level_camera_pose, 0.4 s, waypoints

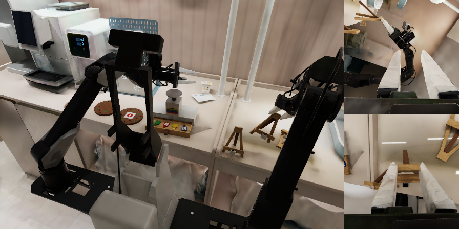R 404 483 652, -12 82 57, 88 35 -31, 31. L 90 396 800, 98 1 -21, 10 -90 42, 33. Camera 652, 0 59 81, 100 0 0
R601621413488582557588535469031 L522599450598501479510410542033

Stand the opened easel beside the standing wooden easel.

R602631396517589542593500463020 L522599450598501479510410542034
